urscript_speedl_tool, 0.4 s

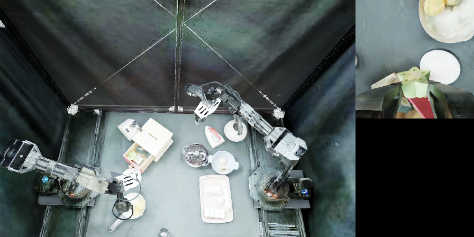R 125 972 466, -29 95 -12, -64 -29 -71, 39. L -179 1095 219, 31 92 24, -90 37 -23, 26. Camera 1232, 2 90 44, 100 -2 0

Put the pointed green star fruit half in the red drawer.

speedl(in_tool([0.000, 0.000, 0.000, 0.00, 0.00, 0.00]), a=5) # right
rq_move(102) # right
speedl(in_tool([-0.131, -0.030, -0.009, -0.29, 0.33, 0.97]), a=5) # left
rq_move(255) # left
